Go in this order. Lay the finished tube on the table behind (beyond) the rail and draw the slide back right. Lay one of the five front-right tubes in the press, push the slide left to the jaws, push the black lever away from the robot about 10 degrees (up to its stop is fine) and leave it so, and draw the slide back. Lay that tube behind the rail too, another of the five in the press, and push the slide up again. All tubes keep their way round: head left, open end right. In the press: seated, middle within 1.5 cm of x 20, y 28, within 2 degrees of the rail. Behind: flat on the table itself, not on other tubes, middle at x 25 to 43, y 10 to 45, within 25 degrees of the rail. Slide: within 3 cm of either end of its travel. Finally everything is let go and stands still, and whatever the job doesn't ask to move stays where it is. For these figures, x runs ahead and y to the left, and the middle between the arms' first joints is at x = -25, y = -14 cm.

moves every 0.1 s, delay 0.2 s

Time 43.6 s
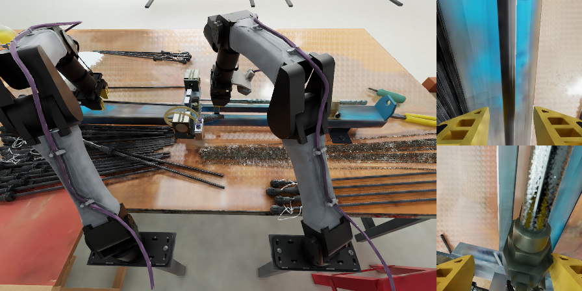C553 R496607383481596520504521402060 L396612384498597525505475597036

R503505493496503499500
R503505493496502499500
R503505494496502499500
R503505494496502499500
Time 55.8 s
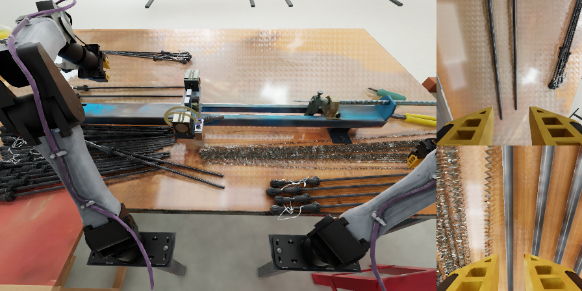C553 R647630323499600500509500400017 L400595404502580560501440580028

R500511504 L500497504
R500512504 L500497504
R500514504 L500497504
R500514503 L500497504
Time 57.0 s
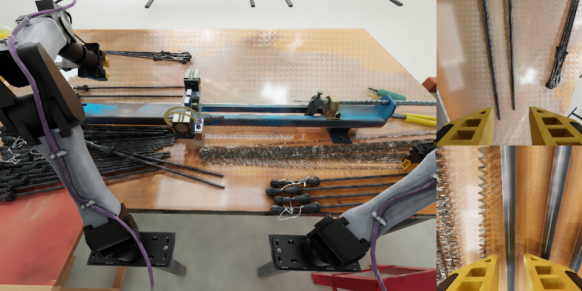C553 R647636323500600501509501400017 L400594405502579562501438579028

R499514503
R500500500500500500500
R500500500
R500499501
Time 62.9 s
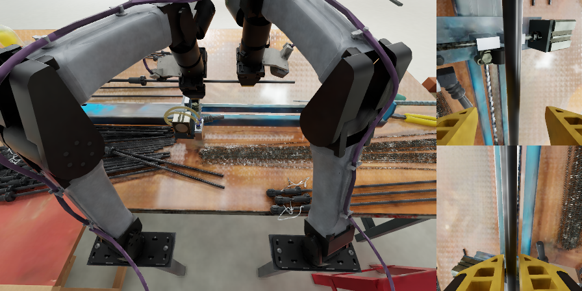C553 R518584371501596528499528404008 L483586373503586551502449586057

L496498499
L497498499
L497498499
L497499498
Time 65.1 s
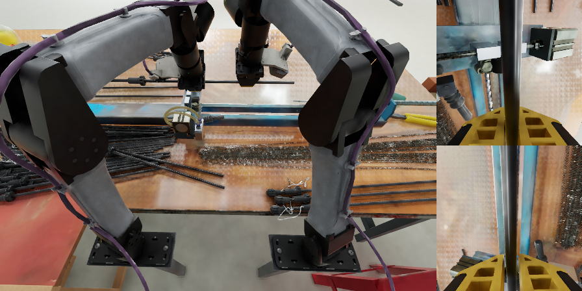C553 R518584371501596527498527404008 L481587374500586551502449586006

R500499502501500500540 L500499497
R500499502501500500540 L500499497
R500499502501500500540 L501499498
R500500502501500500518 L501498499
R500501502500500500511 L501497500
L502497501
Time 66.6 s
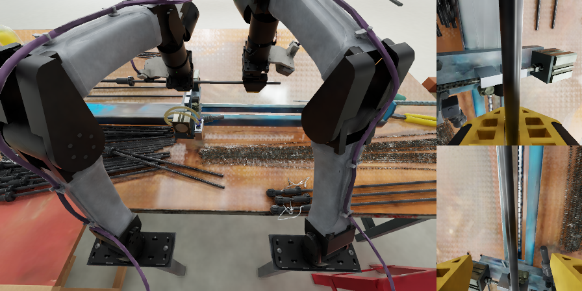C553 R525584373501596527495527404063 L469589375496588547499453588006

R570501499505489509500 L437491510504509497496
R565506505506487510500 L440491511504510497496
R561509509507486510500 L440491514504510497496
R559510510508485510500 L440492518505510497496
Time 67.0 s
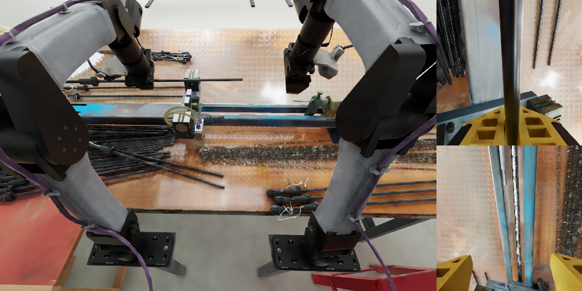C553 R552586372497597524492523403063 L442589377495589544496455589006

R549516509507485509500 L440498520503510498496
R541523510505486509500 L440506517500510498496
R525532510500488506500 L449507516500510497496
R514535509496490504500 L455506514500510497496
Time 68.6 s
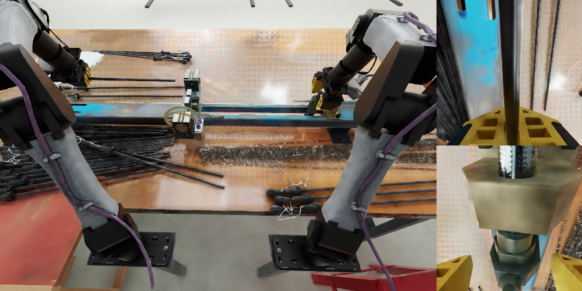C553 R580607378480597516499517401063 L393591384499592540502460592006

R501502500500497498500 L505503506502502497496
R501502499500497498500 L505503507502502497496
R501502499 L505503507502502497496
R501502499 L505503506502502497496
R501502499 L505503506502502497496
R501502499 L505503507502502497496
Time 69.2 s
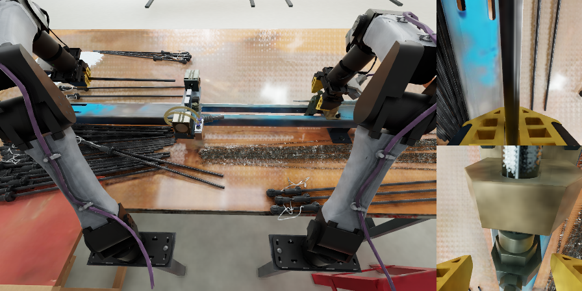C553 R580607378480597517500517401063 L393591384499592540502460592006

R501502499 L505503507502502497496
R501502499 L505503506502502497496
R501502499 L505503506502502497496
R500502499 L505503507502502497496
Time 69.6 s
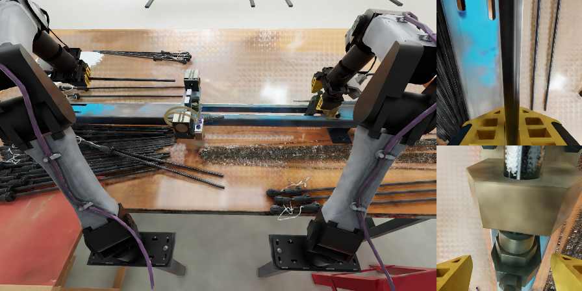C553 R580607378481597516502517401063 L393591384499592540502460592006

R500502499 L505503507502502497496
R500502498 L505503507502502497496
R500502498 L505503507502502497496
R499502498 L505503507502502497496
R500502498 L504503506501502497496
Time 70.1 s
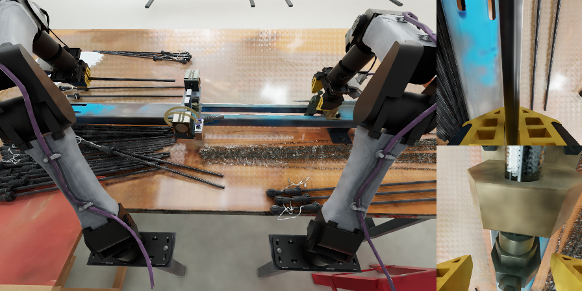C553 R580607378482597516502517401063 L393591384499592540502460592006

R500501499 L503503505501502498496
R500501499 L501501504
L502499502
L501499502
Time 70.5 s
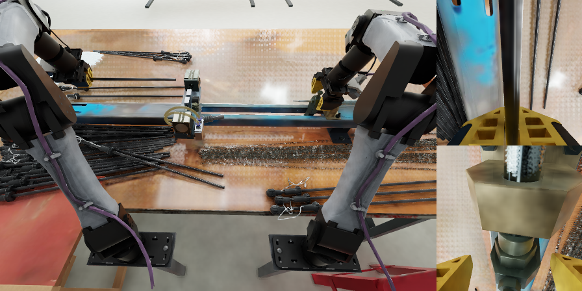C553 R580607378482597516502517401063 L394592385501592540502460592006

L501499502
L501499502
L501502502500500500496
L501505502499500500496
L501507502
L500510501497500501496
L500512501496500501496
L500512501496500501496
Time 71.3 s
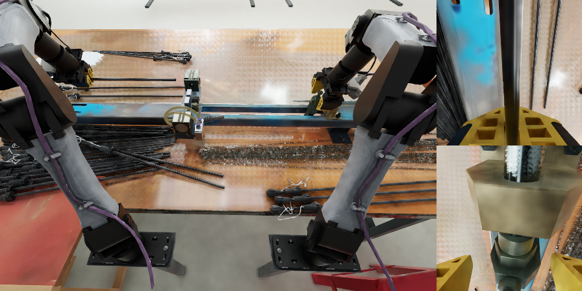C553 R580607378482597516502517401063 L394593385502592540502460592006

L501512500496500502496
L502510500496500502496
L502509500496500503496
L502512500495500503496
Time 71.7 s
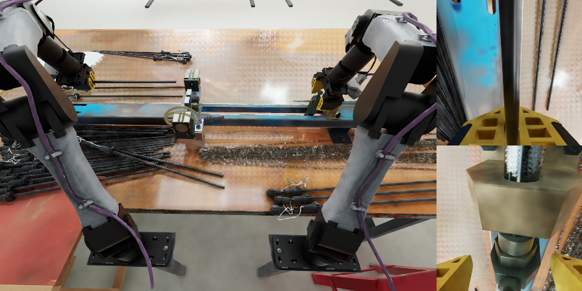C553 R580607378482597516502517401063 L394596386503592538502462592006

L503514499494500503496
L502514499494499503496
L502514498494499503496
L502515498494499503496
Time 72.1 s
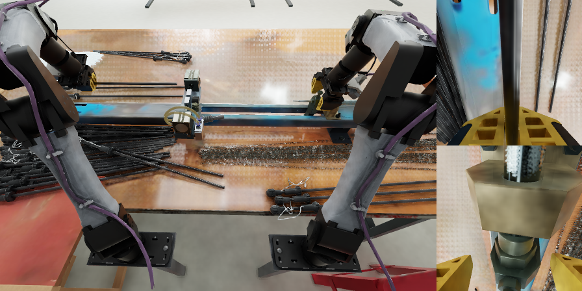C553 R580607378482597516502517401063 L394597386502593536502464593006

L502514498494499502496
L502516498494499502496
L502518497493499502496
L503516497494499502496
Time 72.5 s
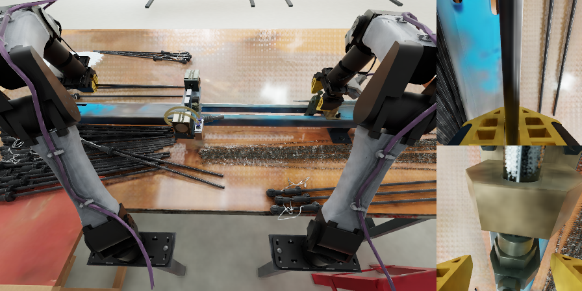C553 R580607378482597516502517401063 L394599386501594534503466594006

L503516497493499502496
L503517497493499502496
L503518496493498502496
L504517496493498502496
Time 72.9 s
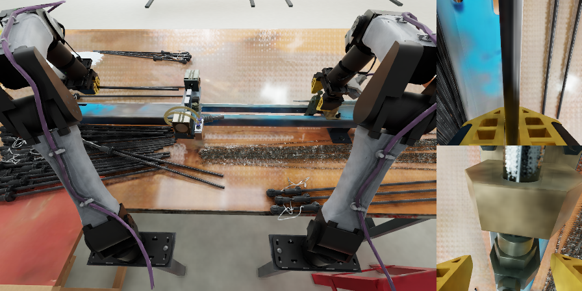C553 R580607378482597516502517401063 L394602386500595531503469595006

L505515496494498502496
L505516496494498502496
L507518495494498502496
L507517496495498502496
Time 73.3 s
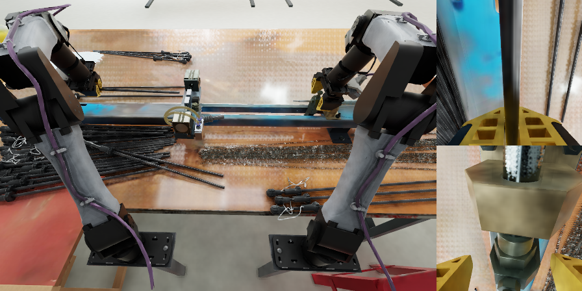C553 R580607378482597516502517401063 L394604386499596529504471596006

L507515497497498502496
L506510500499497502496
L505507500500497503496
L505502501501497503496
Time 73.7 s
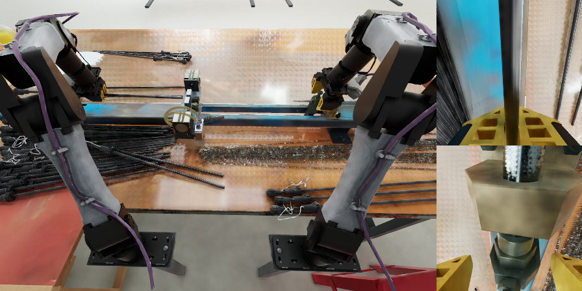C553 R580607378482597516502517401063 L397609385500597524505476597006

L504501501501497503496
L503500501502497504496
L503499500502497504496
L502500499501497504496
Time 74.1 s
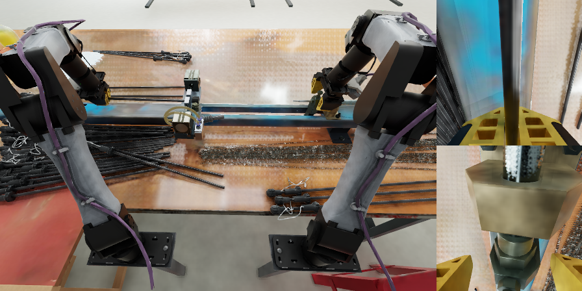C553 R580607378482597516502517401063 L398613385501597523504477597006

L502496501503498504496
L503495501503498503496
L503497500503499503496
L503500500502499503496
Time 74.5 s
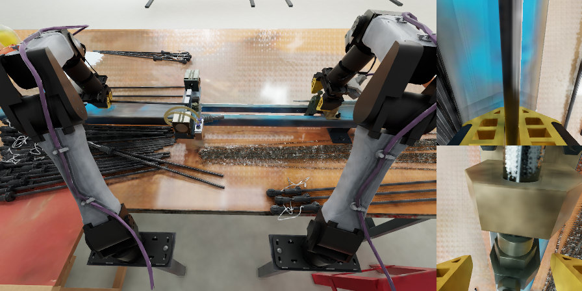C553 R580607378482597516502517401063 L398616385500597522503478597006

L500500500500500500496
hold
hold
hold
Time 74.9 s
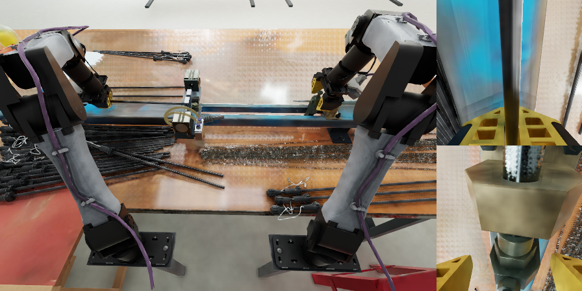C553 R580607378482597516502517401063 L398616385500597524503476597006

L500502498
L500502498
R500500500500500500460 L500502499499500500531
R500500500500500500460 L500502499500500500531
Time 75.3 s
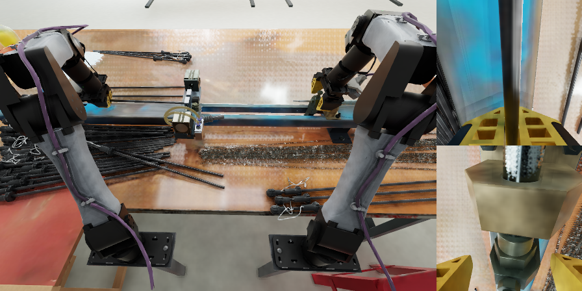C553 R580607378482597516502517401063 L398615386499597524503476597006

R500500500500500500460 L500502499500500500522
R500500500500500500463 L501502498
R500500500500500500463 L501502498
R500500500500500500463 L501502498
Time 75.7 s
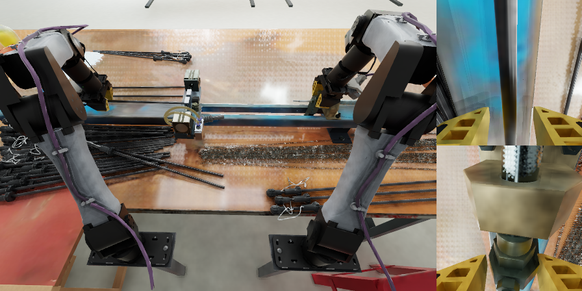C553 R580607378482597516502516401038 L398615386499597524503476597036

L500502498
R486500500 L500492496
R473500501 L500481493502500500500
R449500501 L502469490503500499500
R428500502 L505457486505500499500
R414500503 L508441480508500499500
R410500504 L511429475510499499500
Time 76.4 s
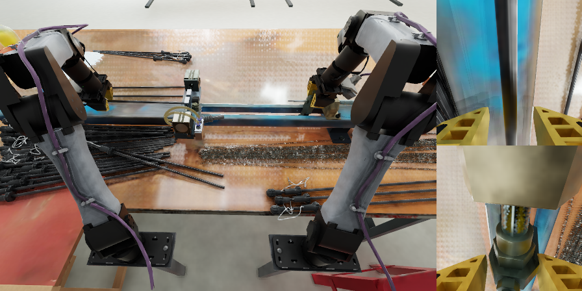C553 R573607378483597516501516401038 L398615385500597524504476597036

R411500503 L512429473510499499500
R413500503 L514439473509499499500
R415500503 L512457477506500498500
R414499503 L510469481504500498500
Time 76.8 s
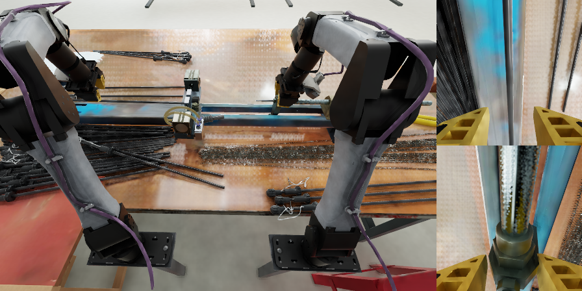C553 R545607379482597514501515401037 L400598380500595532504468595036

R414499504 L507480485502499498500
R414499503 L505485488
R426500502 L504486490
R437500502 L504485491
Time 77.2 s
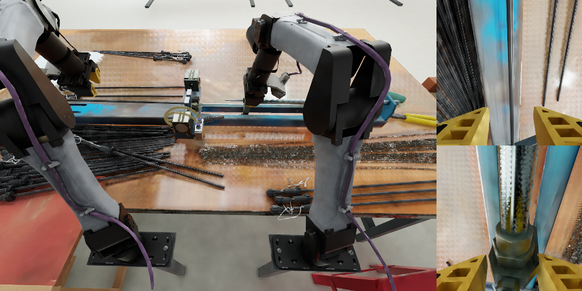C553 R519608379483597515500515401037 L402592377501594534503466594036

R453500501 L503485492
R463500501 L503485492
R472500501 L503485492
R475500501 L503485492
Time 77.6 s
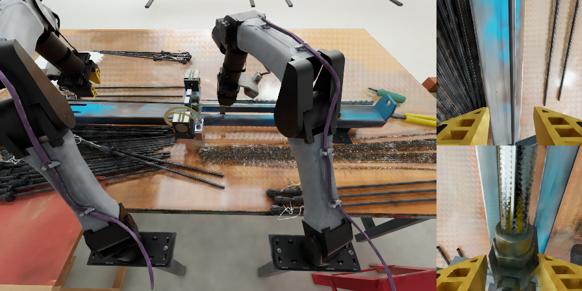C553 R501608380483597515500515401037 L402592377501594533503467594036

R482500500501498500514 L503485492
R488500500502498500512 L503485492
R488500501502497501511 L503485492
R492499501 L503486493
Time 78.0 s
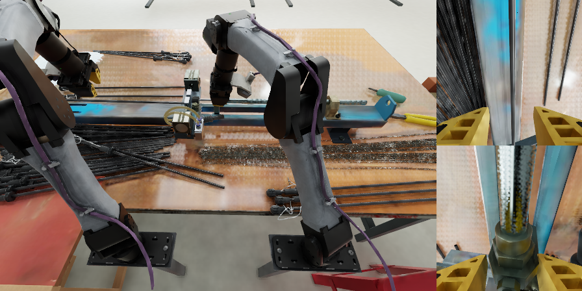C553 R496608380483598514500515401043 L402592377502594533503467594036

R496499501 L502492495
R497498502 L502500497
R504485502504499501500 L501504499
R511472503507499501500 L501505499
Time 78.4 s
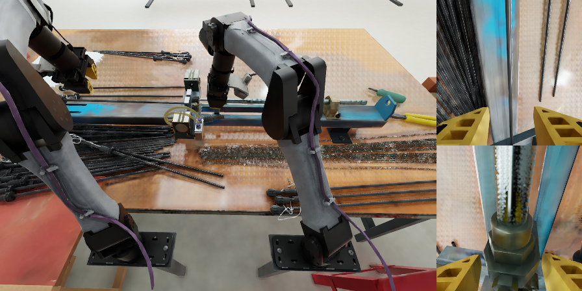C553 R494608380483597515501515401048 L403587375501593537503463593036

R525453499512499502500 L501505499
R538433495517498503500 L500505499
R554423490518499504500 L500505499
R563423484516499503500 L501505499
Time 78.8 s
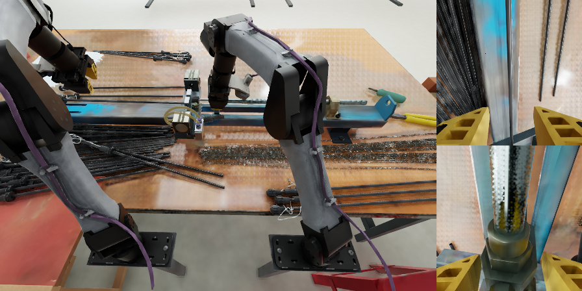C553 R496608379483597515502516401048 L403587375501593537503463593036

R557440483512498502500 L500505499
R547460484508497501500 L500505499
R532475486504496501500 L501505499
R522480486503495501500 L501505499
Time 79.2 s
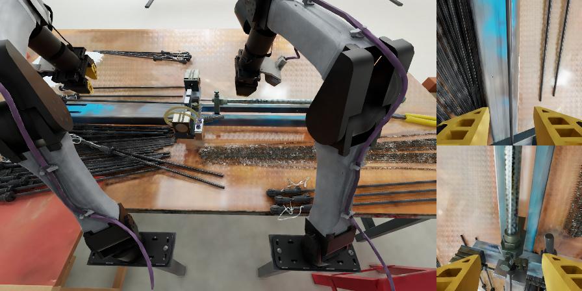C553 R516590375482595527499527404049 L403587375501593537503463593036

R511479488503495502500 L500505499
R504478489504496503500 L500504499
R501477490504497503500 L500504500
R500478490504497503500 L500504500
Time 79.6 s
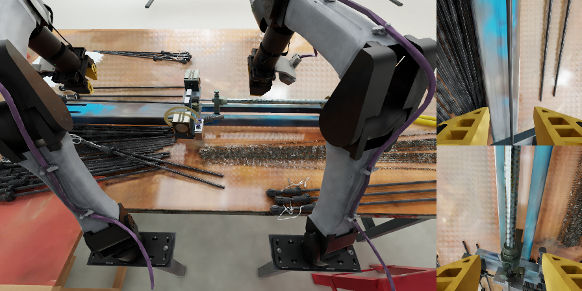C553 R523589374483595527501527404049 L403587375501593536503464593036

R500479491504498503500 L500504500
R501479491504498503500 L500504499
R501479491504498503500 L500504500
R500478491504498503500 L500504500
R500478491504498503500 L500504500
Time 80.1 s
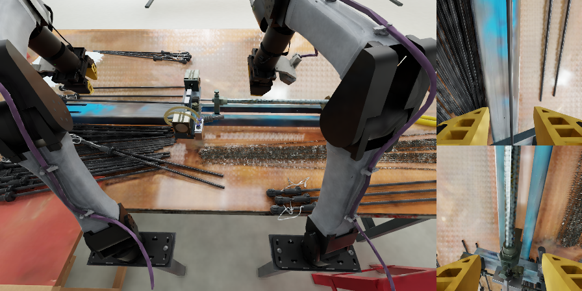C553 R523589374483595527502527404049 L403587375501593536503464593036

R500478491504498503500 L500504500
R500478491504498503500 L500504500
R500478491504498503500 L500504500
R500478491504498503500 L500504500
R500478491504498503500 L500504500
R500478491504498503500 L500503500
R501480492503498503500 L500503500
R501488494 L500502500
R501496497 L500502500
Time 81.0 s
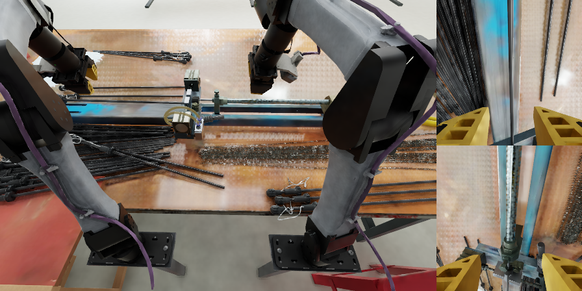C553 R523586373481594529502530405049 L403587375501593536503464593036

hold
hold
hold
hold
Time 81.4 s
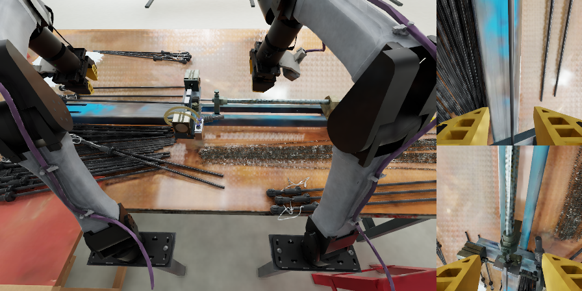C553 R523584371480593530503531405049 L403588375501593536503464593036

hold
R500500502
R500500503
R500500503
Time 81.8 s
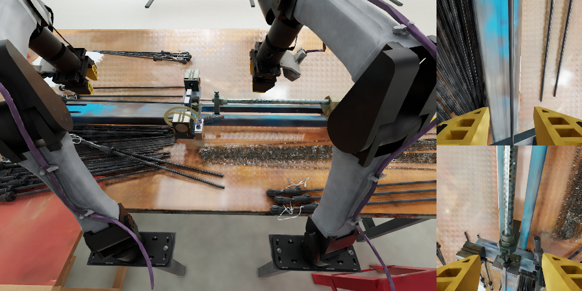C553 R524584371480594529503530405049 L403588375501593536503464593036

R500501502
R499501502
R499502502
R499502502
R499502502
R499502502
R499502502
R499502502
R499502502
R499501502
R499501502
R499502502
R499503501
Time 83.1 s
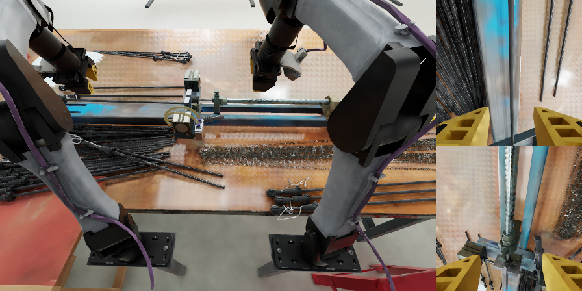C553 R524583371480593530503531405049 L403588375501593536503464593036

R499504501
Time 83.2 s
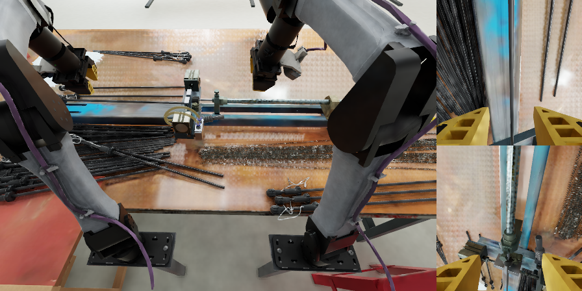C553 R524583371480593530503531405049 L403588375501593536503464593036

done
